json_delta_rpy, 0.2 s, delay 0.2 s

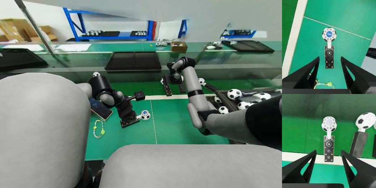R 618 -140 83, 44 5 -90, 12 -99 0, 70. L 357 111 96, 13 -36 -92, -93 -36 0, 62. Base. Camera 65 60 541, 70 0 -72, 0 -100 0

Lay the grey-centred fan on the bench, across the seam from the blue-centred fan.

{"right": {"grip": 0.80}, "left": {"position": {"x": 1.3, "y": 0.5, "z": -0.1}, "rotation": {"roll": 0.0, "pitch": -0.2, "yaw": 0.1}, "grip": 0.71}}
